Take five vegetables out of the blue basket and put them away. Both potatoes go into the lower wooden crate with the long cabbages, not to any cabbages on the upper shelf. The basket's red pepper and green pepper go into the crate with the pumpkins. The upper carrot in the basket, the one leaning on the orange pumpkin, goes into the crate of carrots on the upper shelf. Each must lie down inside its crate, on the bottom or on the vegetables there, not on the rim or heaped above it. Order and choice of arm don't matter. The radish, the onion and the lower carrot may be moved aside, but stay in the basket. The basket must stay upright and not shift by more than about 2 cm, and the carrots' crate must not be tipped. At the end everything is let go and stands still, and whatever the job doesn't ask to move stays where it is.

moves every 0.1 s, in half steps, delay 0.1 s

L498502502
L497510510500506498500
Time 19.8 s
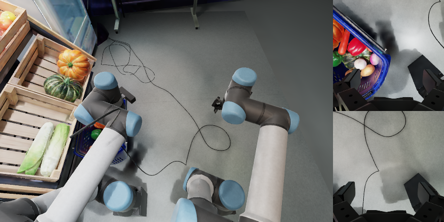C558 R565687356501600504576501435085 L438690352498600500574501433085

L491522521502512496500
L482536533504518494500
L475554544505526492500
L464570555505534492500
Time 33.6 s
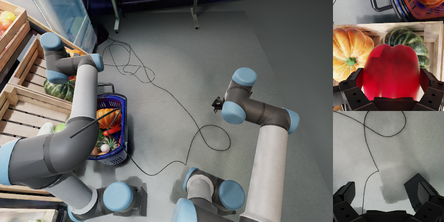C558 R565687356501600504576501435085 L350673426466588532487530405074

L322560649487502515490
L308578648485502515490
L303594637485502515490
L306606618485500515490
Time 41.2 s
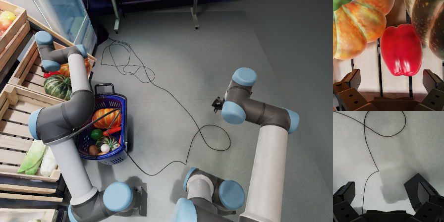C558 R565687356501600504576501435085 L306696458454586522483515403085

L692410432514502493500
L710412411514500493500
L718422388515500491500
L670444407512500493500
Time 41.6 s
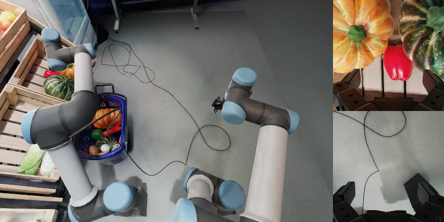C558 R565687356501600504576501435085 L328685449455586526483521404085

L667458392511500491500
L662470380511502491500
L663480364511502491500
L658492356511502491500
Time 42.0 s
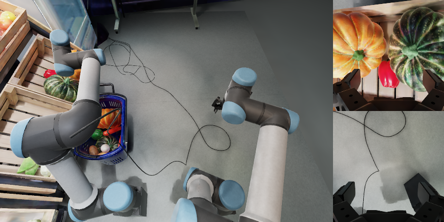C558 R565687356501600504576501435085 L348680435458586530484526405085

L640502361509502491500
L616508379509500491500
L586510410508500493500
L558510442506500496500
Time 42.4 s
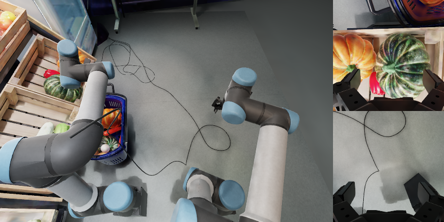C558 R565687356501600504576501435085 L363679419460585533485530406085

L536508467
L523504484
L514502493
L510502497
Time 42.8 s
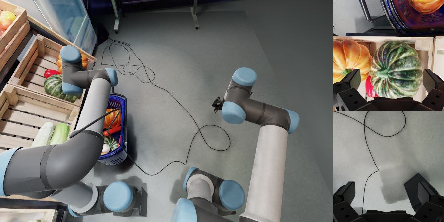C558 R565687356501600504576501435085 L367680415461585535485531406085

L506502500
L504502502
hold
hold
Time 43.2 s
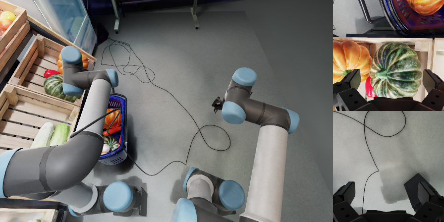C558 R565687356501600504576501435085 L368680415461585535485531406085

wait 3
L496514502498500498500
L490558503498496494500
L482622501497490488500
L471696492497484480500
L464768473496478474500
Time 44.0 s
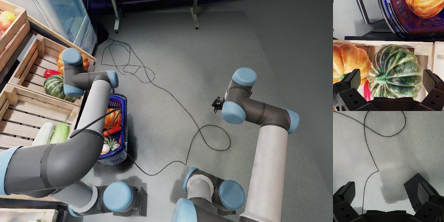C558 R565687356501600504576501435085 L367689416463587534488531406085

L470728472496480478500
L468762446496476474500
L476694452497482480500
L478734423496478476500
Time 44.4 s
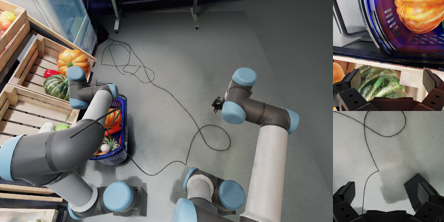C558 R565687356501600504576501435085 L363718412470591530499531405085

L482762393496474470500
L487716407496478476500
L495730378496474472500
L502724361496472472500
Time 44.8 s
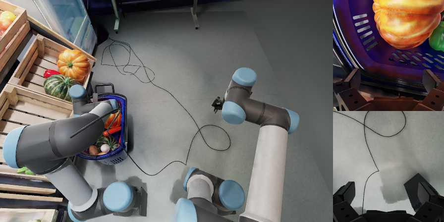C558 R565687356501600504576501435085 L361746402477594526511529405085

L504674383496478478500
L511664375496478478500
L514638383497480480500
L513610401497482484500
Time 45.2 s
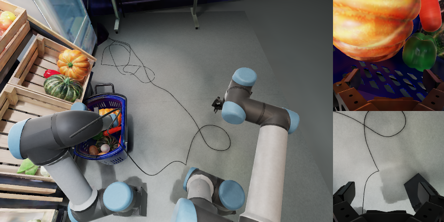C558 R565687356501600504576501435085 L362768388484596523523527406085

L511578427497488488500
L507548453497492492500
L504526472498496496500
L501514484
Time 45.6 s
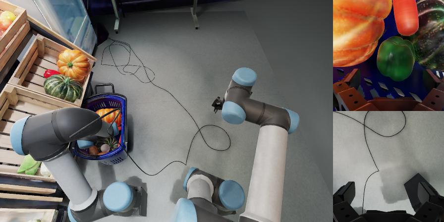C558 R565687356501600504576501435085 L364776380487597522529525407085

L499508490
L499506492
L500506494
L500504496
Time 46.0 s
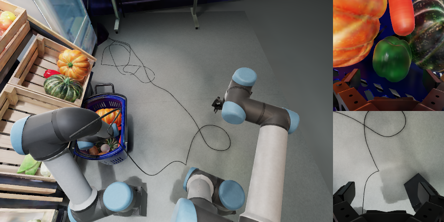C558 R565687356501600504576501435085 L364777379487597521529524407085

hold
hold
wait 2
L498510504500500500495
L496522506500500500495
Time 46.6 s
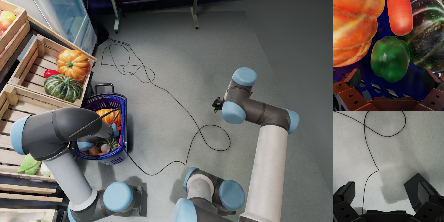C558 R565687356501600504576501435085 L364778379488597521529524407085

L495532508500500500495
L493540513
L493542513
L493538513
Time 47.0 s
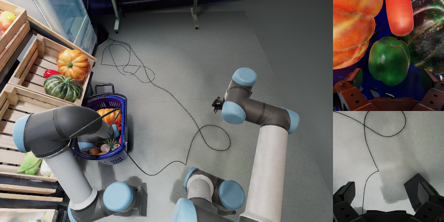C558 R565687356501600504576501435085 L363782379488597521529523407080

L493540515
L493540515
L493542515
L493540515
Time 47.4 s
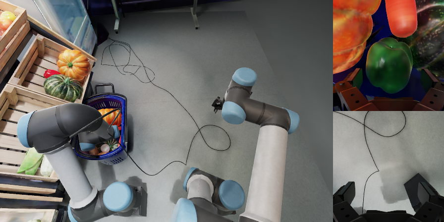C558 R565687356501600504576501435085 L363787380488597521529523407080

L495530512502500500460
L497518510502500500460
L499510508502500500460
L498504506
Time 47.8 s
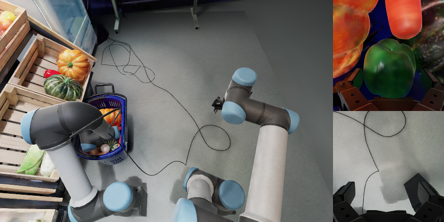C558 R565687356501600504576501435085 L362790381487597521530524408067

L500504502500500500460
L506498496500500500460
L504498496500500500460
L504498496500500500460
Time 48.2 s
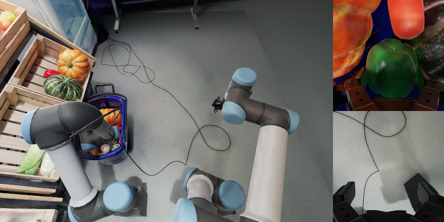C558 R565687356501600504576501435085 L362790381487597522530524408065

L504498498
L504498498
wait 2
L506486498
L508476493
L509464491
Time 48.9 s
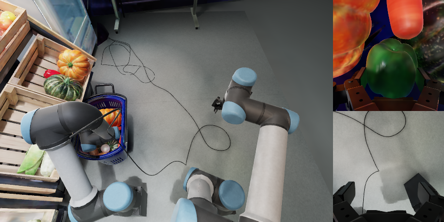C558 R565687356501600504576501435085 L362789381487597522530525408065

L509456489
L509454491
L511452489
L513454487
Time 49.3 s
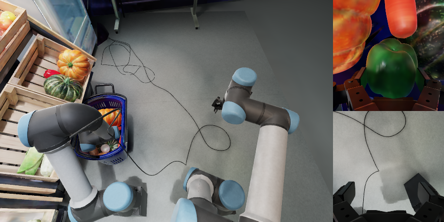C558 R565687356501600504576501435085 L363785379488597521530524408065

L517454483
L517456483
L519456481
L519454481
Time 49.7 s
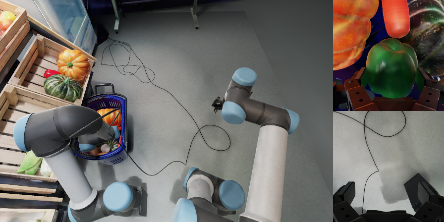C558 R565687356501600504576501435085 L365780377488597521530524408065

L519454481
L517454481
L513464485
L507474491
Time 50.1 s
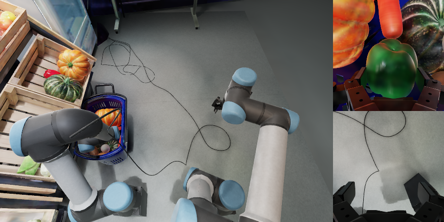C558 R565687356501600504576501435085 L367775374488597521530524408065

L504484496
L502490498
L500494500
L500494500
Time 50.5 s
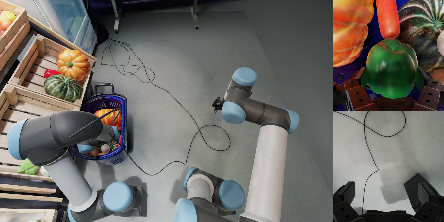C558 R565687356501600504576501435085 L368774374488597521530524408065

L500496502
L500496502
hold
hold
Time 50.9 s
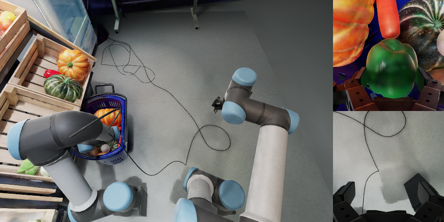C558 R565687356501600504576501435085 L368773374487597522530524408065

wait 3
L498494504
L493472521500502502490
L489438543500502506490
L487392571503504510490
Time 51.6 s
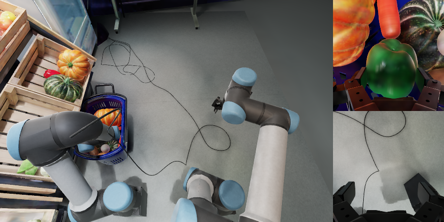C558 R565687356501600504576501435085 L368772375487597521529524407065

L485342591505506514490
L488292605507506516490
L492244607509508519490
L496290581507506516490
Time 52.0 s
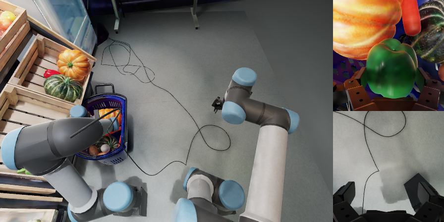C558 R565687356501600504576501435085 L366752386482596523526527407065

L503260568507506516490
L510232549509506517490
L508282533507504514490
L515250519509506515490
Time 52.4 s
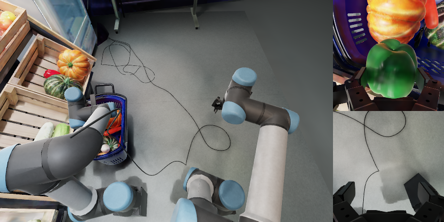C558 R565687356501600504576501435085 L366723394476593527521532408065

L520232497509506515490
L517284491507504514490
L522268472507504514490
L525270456507504514490
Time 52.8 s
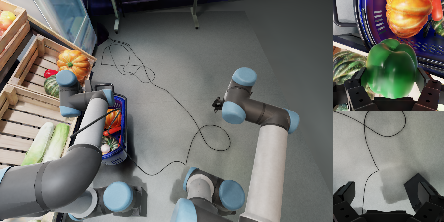C558 R565687356501600504576501435085 L368695394471591530517536408064

L526274444509504513490
L524294438509504511490
L518340447507504510490
L511394461504502506490
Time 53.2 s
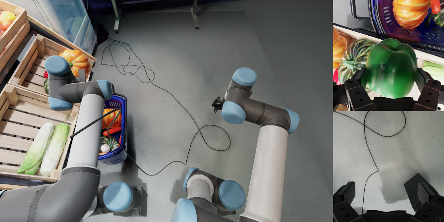C558 R565687356501600504576501435085 L371670388467588533514539409064

L506436477
L503466488
L502482496
L500490498
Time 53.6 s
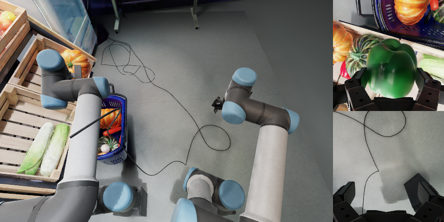C558 R565687356501600504576501435085 L372663385466588534513540409064

L500492500
L500494502
hold
hold
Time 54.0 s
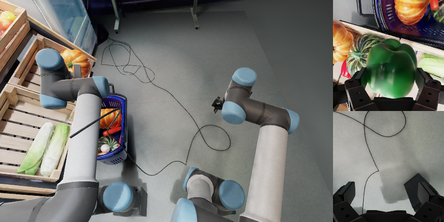C558 R565687356501600504576501435085 L372662385466588534513540409064

hold
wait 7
L494500506
L480496526498500502490
L456488555494500506490
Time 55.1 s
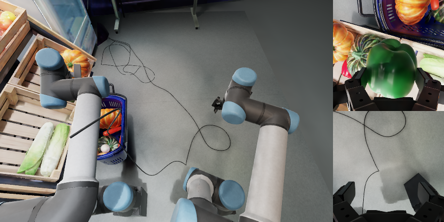C558 R565687356501600504576501435085 L372662385466588534513540409064

L422482590491500509490
L389482624487502513490
L353492653483502515490
L318508672481502515490
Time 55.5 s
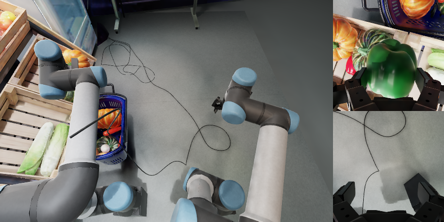C558 R565687356501600504576501435085 L363660397463587531511537408064

L349514635485502513490
L328534639483500513490
L308556638481500513490
L278582643477500514490
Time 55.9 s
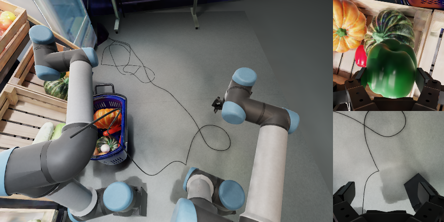C558 R565687356501600504576501435085 L343662416458587525508531405064

L317572610481500511490
L307592600481502509490
L304608584479502510490
L297624573479502510490
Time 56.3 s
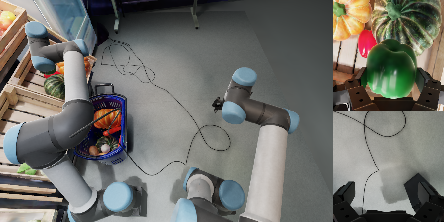C558 R565687356501600504576501435085 L319672430454587518506523403064

L302628559478502508490
L326620541482500507490
L368594526486500505490
L413564512490500503490
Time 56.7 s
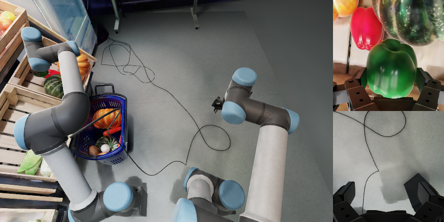C558 R565687356501600504576501435085 L297686438451586511505516401064

L448538504
L472520500
L484510497
L490506497
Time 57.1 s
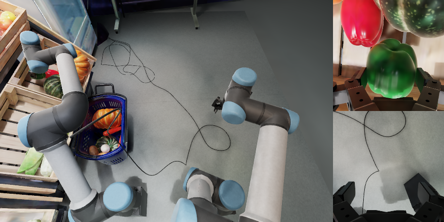C558 R565687356501600504576501435085 L291691439450586509505513401064

L494504496
L496502496
L496500496
hold
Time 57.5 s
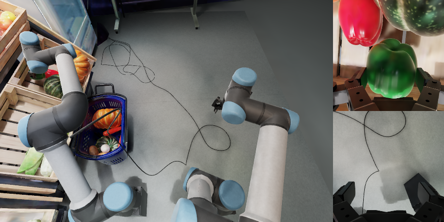C558 R565687356501600504576501435085 L291691438450586509505513401064

hold
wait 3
L498512500
L496524500
L492534501
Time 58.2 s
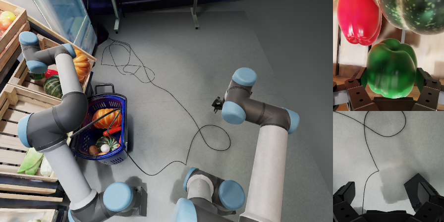C558 R565687356501600504576501435085 L290692438450586509505513401064

L490544501
L488548501
L488548501
L488546501
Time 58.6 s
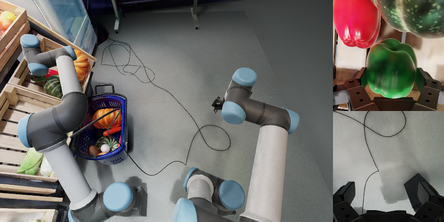C558 R565687356501600504576501435085 L289696438450586509505513401064

L492536501
L494526500500500500519
L498518500500500500519
L500512500500500500519
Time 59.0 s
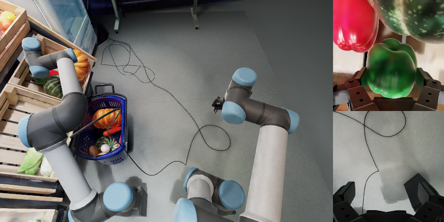C558 R565687356501600504576501435085 L288699438450586509505513401064

L500510500500500500519
L500508500500500500514
L500506500
L500504500
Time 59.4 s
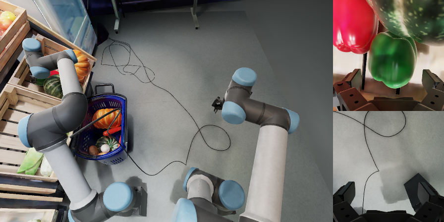C558 R565687356501600504576501435085 L288700438450586509505513401083

hold
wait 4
L504488500
L508476499
L514466499
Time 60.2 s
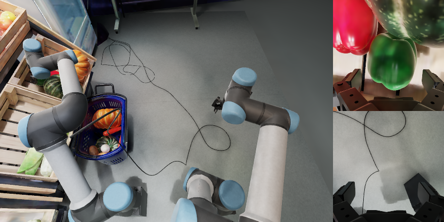C558 R565687356501600504576501435085 L288701438450586509505513401083

L516454501
L520446503
L520440503
L520440503
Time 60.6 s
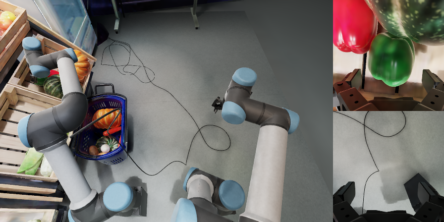C558 R565687356501600504576501435085 L289698438450586508505512401083

L516450503
L512460503
L508468501
L506474502
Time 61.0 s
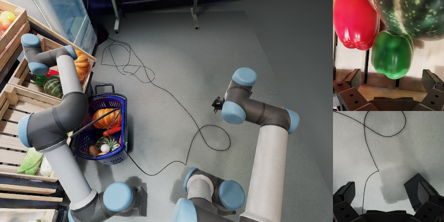C558 R565687356501600504576501435085 L291694438450586508505512401083

L506478502
L506480502
L504482502
L504486502
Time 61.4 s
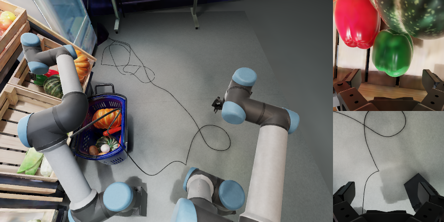C558 R565687356501600504576501435085 L291692438450586508505513401083

L502492502
hold
hold
hold
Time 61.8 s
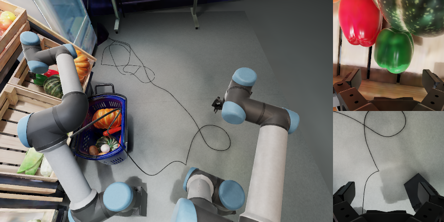C558 R565687356501600504576501435085 L292691438450586509505513401083

L498504500
L498504500
L498504500
L498504500
L498506500
L498506500
L500508500
L500506498
L500504498
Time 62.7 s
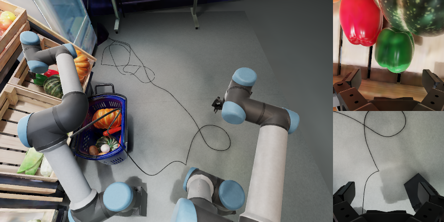C558 R565687356501600504576501435085 L291691439450586509505513401083

L500504498
hold
hold
hold
hold
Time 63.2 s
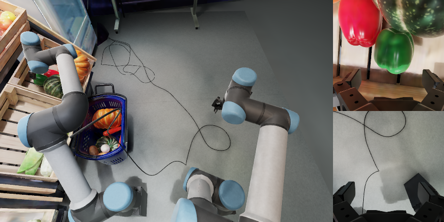C558 R565687356501600504576501435085 L291691438450586509505513401083

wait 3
L518494499500500498500
L568488495495502492500
L639480482491502487500
L720472462485504481500
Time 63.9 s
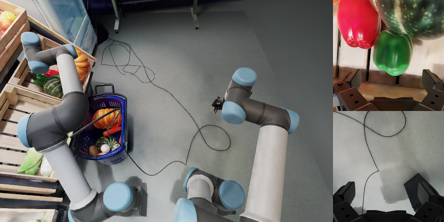C558 R565687356501600504576501435085 L295691438451587508505512401083

L696474464487504483500
L742474436482504479500
L770476402478504478500
L722482414483502483500
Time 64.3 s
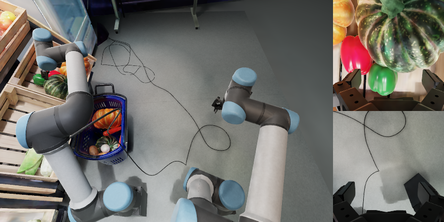C558 R565687356501600504576501435085 L321689432458591502504504400083

L740486384479502482500
L731494365477502484500
L680496389483502487500
L664500384483502489500
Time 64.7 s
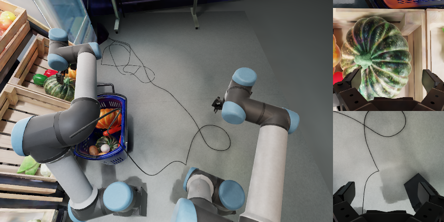C558 R565687356501600504576501435085 L349687418464593494503495400083

L625500405487502493500
L589500431490500495500
L559500456494500496500
L534498477
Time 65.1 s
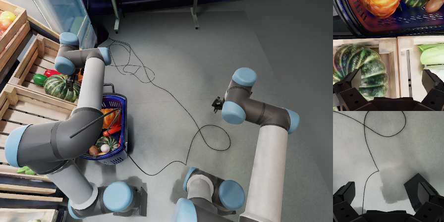C558 R565687356501600504576501435085 L362688408466593489503489401083

L521498488
L514498495
L512498497
L510498499
